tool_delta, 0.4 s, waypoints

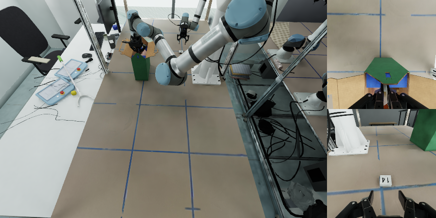R 223 929 1550, -11 64 -76, -99 0 14, 66. L -196 725 1052, 0 100 6, -100 0 4, 10. Camera 996, 1 83 57, 100 -1 0

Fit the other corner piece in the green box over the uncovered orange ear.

R500500500500500500499 L503500508500500500490
